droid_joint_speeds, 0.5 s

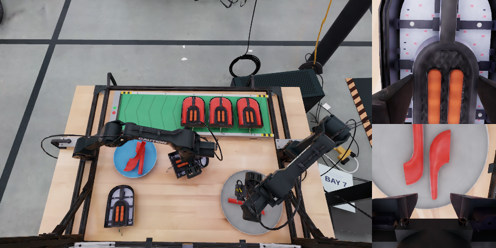R joints 43 91 59 -50 3 54, -199 -234 84, -5 18 -98, -98 18 9, 60. L joints -4 134 120 -76 0 -28, -43 6 81, -1 -1 -100, -92 -39 1, 59. Camera -299 3 1034, 41 1 -91, 1 -100 0

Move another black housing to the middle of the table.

[0.00, 0.00, 0.00, 0.00, 0.00, 0.00, 0.25, 0.03, 0.03, 0.05, -0.02, -0.01, -0.15, 0.78]
